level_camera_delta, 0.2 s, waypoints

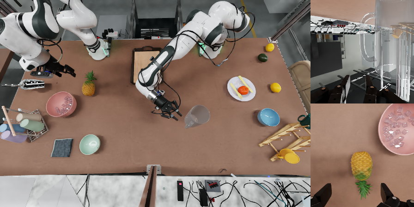R -567 653 417, 2 100 4, -100 2 3, 89. L 129 724 163, 73 1 -69, 69 -5 73, 32. Camera 930, -2 94 33, 100 2 0

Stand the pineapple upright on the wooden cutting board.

R504568560492504503501 L502479508500499498499
